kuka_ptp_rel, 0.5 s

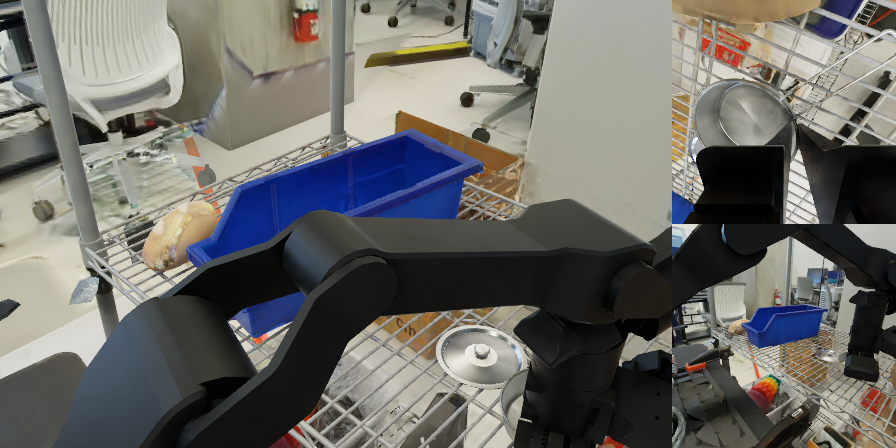R joints -10 143 125 -60 -7 51, 526 -70 41, 22 9 -97, -84 -48 -24, 4. Camera 150 -241 509, 53 66 -54, 78 -63 0

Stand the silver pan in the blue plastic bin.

PTP_REL {A1 4.18, A2 -11.79, A3 -4.63, A4 -3.81, A5 6.64, A6 -14.42}
GRIP(0.0)
